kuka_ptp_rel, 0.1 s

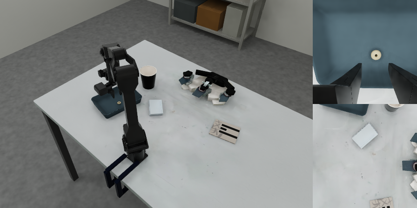R joints 62 101 75 -63 0 -18, 151 280 70, 0 1 -100, 98 -18 0, 34. Camera -400 -459 878, 54 48 -69, 67 -74 0

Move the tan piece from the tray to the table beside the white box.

PTP_REL {A1 -0.20, A2 0.46, A3 -1.44, A4 1.97, A5 0.00, A6 0.01}
GRIP(33.8)
